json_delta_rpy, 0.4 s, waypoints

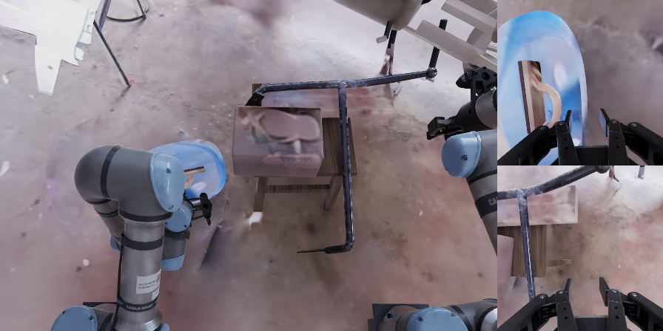R 456 -461 552, 19 16 -97, 3 -99 -16, 46. L 432 255 61, 42 10 -90, -88 -20 -44, 46. Camera 0 3 1381, 41 1 -91, 1 -100 -1

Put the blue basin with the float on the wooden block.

{"right": {"position": {"x": 0.2, "y": 0.0, "z": -0.1}, "rotation": {"roll": -0.1, "pitch": 0.0, "yaw": 0.0}}, "left": {"position": {"x": 8.1, "y": 2.2, "z": -14.8}, "rotation": {"roll": -0.2, "pitch": -0.2, "yaw": 0.0}, "grip": 0.00}}
